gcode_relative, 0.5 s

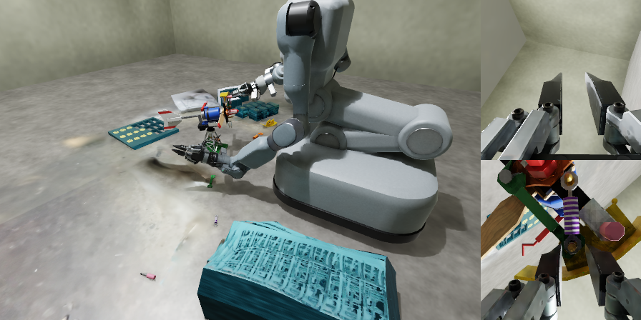R 426 -64 332, 78 50 -37, -17 74 65, 22. L 424 400 232, 75 54 38, 38 13 -92, 20. Camera -277 1069 770, 41 -73 -54, -87 -49 1

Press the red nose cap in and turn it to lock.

T1 G91 G1 X0.0 Y0.0 Z0.0 A0.0 B0.0 C0.0 S22.0
T2 G91 G1 X-31.4 Y49.5 Z-22.6 A-12.0 B3.4 C1.8 S20.7
